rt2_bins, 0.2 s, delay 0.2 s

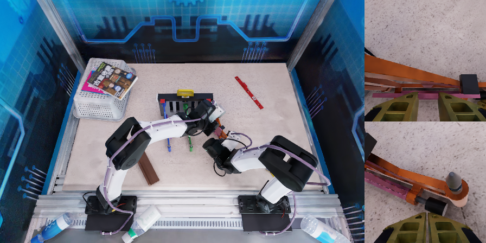R 267 -161 21, 74 -12 -66, -43 -84 -33, 0. L 339 -119 90, 43 -54 -73, -79 -62 -1, 17. Camera -151 12 970, 49 1 -87, 0 -100 -1

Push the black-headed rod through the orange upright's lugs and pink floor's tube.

0 127 124 128 128 128 128 255 128 128 128 128 128 128 250
